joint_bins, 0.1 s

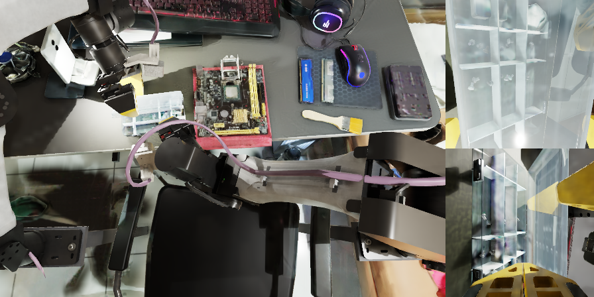R joints 73 132 78 25 34 -63, 258 119 59, 75 53 -40, 42 9 90, 0. L joints -22 140 117 -94 27 61, 318 194 56, -54 -27 -80, -79 -15 59, 94. Camera 53 -1 559, 28 -1 -96, -2 -100 1

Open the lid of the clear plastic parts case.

128 128 128 128 128 128 0 128 128 129 128 128 128 255
